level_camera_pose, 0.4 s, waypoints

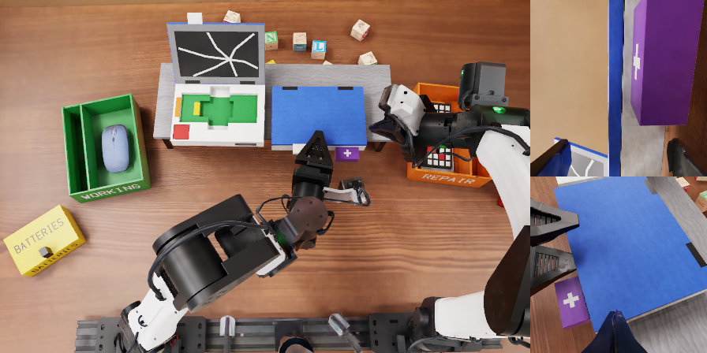R 189 739 330, -72 62 31, 37 -3 93, 0. L 87 787 318, 23 8 97, 0 100 -8, 64. Camera 902, -2 95 31, 100 2 0
R547685333428562531537497593000 L522697330523508597500600492064

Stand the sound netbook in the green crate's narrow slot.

R555681335426559532535493593000 L522700331523508597497600492064
